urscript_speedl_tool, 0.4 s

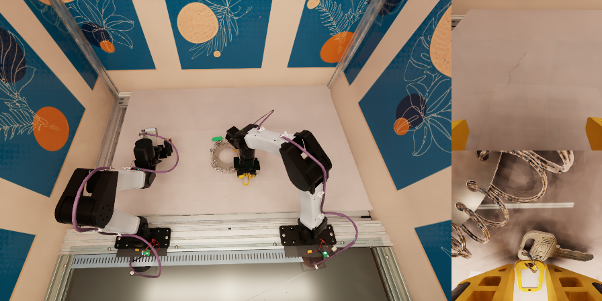R 75 832 354, 1 97 -22, 100 -1 2, 21. L -310 767 490, -10 42 90, 99 1 11, 85. Camera 849, -1 87 50, 100 1 0

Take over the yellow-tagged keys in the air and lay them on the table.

speedl(in_tool([0.013, -0.003, -0.108, 0.46, 0.31, 0.46]), a=5) # right
rq_move(234) # right
speedl(in_tool([0.051, 0.094, -0.036, -0.12, -0.19, -0.62]), a=5) # left
rq_move(59) # left
